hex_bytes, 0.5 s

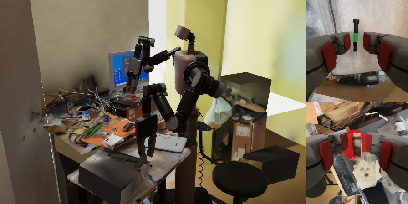R -181 675 2084, -20 97 -12, -51 1 86, 45. L -36 870 1426, 0 100 0, 69 0 72, 35. Camera 919, 0 34 94, 100 0 0

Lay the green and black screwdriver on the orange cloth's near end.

7FA80A8078057F880D9437DF7F0835800800800AA3
